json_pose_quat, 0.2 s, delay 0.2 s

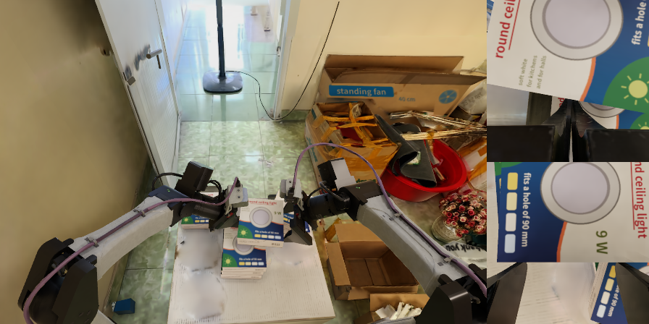R 279 -117 185, 7 80 -59, 99 -11 -4, 86. L 295 19 162, 4 -83 -55, -100 -6 3, 0. Camera -60 16 835, 66 -2 -75, -1 -100 2
{"right": {"position": [0.279, -0.117, 0.185], "rotation": [0.313, -0.672, -0.587, -0.325], "gripper": 0.086}, "left": {"position": [0.295, 0.019, 0.162], "rotation": [0.332, 0.647, -0.598, 0.336], "gripper": 0.000}}

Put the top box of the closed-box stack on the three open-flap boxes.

{"right": {"position": [0.263, -0.062, 0.209], "rotation": [0.320, -0.615, -0.615, -0.376], "gripper": 0.087}, "left": {"position": [0.261, 0.050, 0.183], "rotation": [0.322, 0.647, -0.586, 0.367]}}
